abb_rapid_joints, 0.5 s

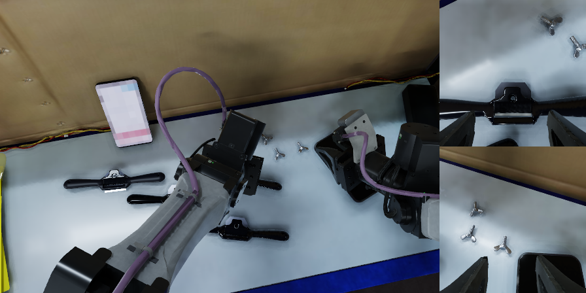R joints -12 93 27 26 -31 -23, 368 -220 79, 75 36 -55, 43 -90 -1, 37. L joints -37 110 68 -20 -5 -9, 368 -26 69, 43 -21 -88, -44 -90 0, 58. Camera 112 50 739, 41 -8 -91, -19 -98 0
T_ROB_R: MoveAbsJ [-12.2,92.8,27.4,25.6,-30.6,-22.6], vmax, fine, tool0;
T_ROB_R: g_MoveTo 37.1;
T_ROB_L: MoveAbsJ [-36.5,110.1,68.5,-20.3,-5.1,-9.4], vmax, fine, tool0;
T_ROB_L: g_MoveTo 57.6;

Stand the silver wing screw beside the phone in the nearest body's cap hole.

T_ROB_R: g_MoveTo 36.6;
T_ROB_L: MoveAbsJ [-36.7,108.8,67.6,-20.4,-5.5,-9.5], vmax, fine, tool0;
T_ROB_L: g_MoveTo 57.8;
